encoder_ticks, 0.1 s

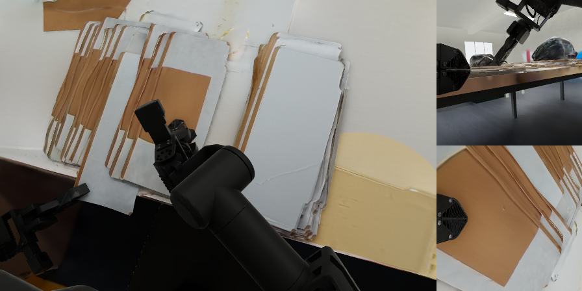R joints -18 -14 60 -108 -44 55 -33, 341 142 26, 48 47 -74, 70 -71 0, 0. L joints 48 26 15 -74 -107 -29 76, 99 310 15, 80 -59 -6, 0 10 -100, 2. Camera 212 -142 719, 16 23 -96, 38 -91 -16
1841,1885,2726,818,1542,2669,1667,0,2589,2347,2218,1204,825,1723,2917,2

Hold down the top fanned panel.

1842,1885,2726,824,1542,2673,1668,0,2599,2354,2222,1216,825,1725,2937,0
